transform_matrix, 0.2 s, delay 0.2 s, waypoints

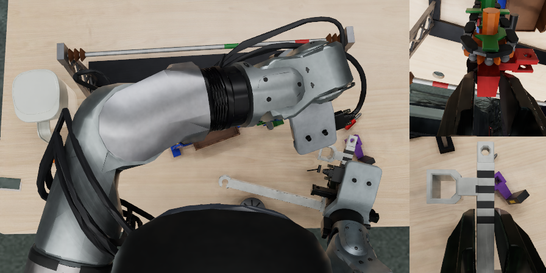R 191 -203 72, 73 -18 -66, -23 -97 1, 14. L 298 -74 231, 25 9 -96, -35 94 0, 20. Camera 109 20 821, 18 0 -98, 2 -100 0
right matrix: 0.645 -0.227 0.730 0.191 -0.141 -0.974 -0.177 -0.203 0.751 0.011 -0.660 0.072; gripper: 0.014
left matrix: -0.903 -0.345 0.255 0.298 -0.333 0.939 0.089 -0.074 -0.270 -0.004 -0.963 0.231; gripper: 0.020

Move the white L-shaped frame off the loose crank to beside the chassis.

right matrix: 0.701 -0.182 0.689 0.212 -0.105 -0.983 -0.153 -0.191 0.705 0.035 -0.708 0.045; gripper: 0.000
left matrix: -0.903 -0.345 0.258 0.298 -0.333 0.939 0.089 -0.074 -0.273 -0.005 -0.962 0.230; gripper: 0.000
